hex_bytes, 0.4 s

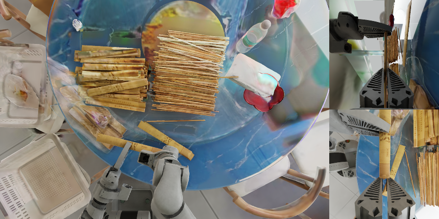R 10 878 -130, -3 100 1, 24 -1 97, 14. L -139 868 -93, 44 0 90, 0 100 0, 11. Camera 1007, 1 100 6, 100 -1 0

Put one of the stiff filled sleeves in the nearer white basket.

886A5F79A63E7839A2BEE4CA7686A07A67AB7D3F24
